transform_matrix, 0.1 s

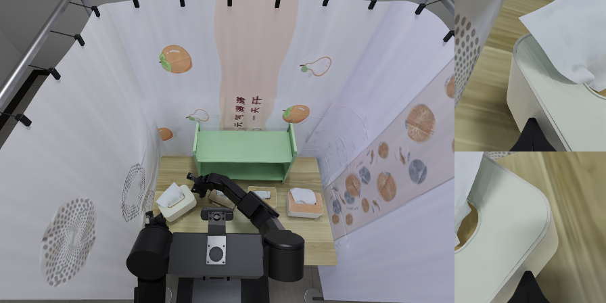R 382 167 127, -3 68 -73, 95 -20 -23, 0. L 249 318 119, 86 1 -51, 14 -97 21, 0. Camera -113 -35 1358, 52 1 -85, 2 -100 0
right matrix: 0.302 0.953 -0.030 0.382 0.703 -0.202 0.682 0.167 0.643 -0.227 -0.731 0.127; gripper: 0.000
left matrix: 0.487 0.137 0.863 0.249 0.253 -0.967 0.011 0.318 0.836 0.213 -0.506 0.119; gripper: 0.000

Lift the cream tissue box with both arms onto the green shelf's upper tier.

right matrix: 0.280 0.958 -0.059 0.364 0.676 -0.153 0.721 0.187 0.682 -0.242 -0.690 0.144
left matrix: 0.436 0.087 0.896 0.264 0.250 -0.968 -0.027 0.303 0.865 0.236 -0.444 0.142
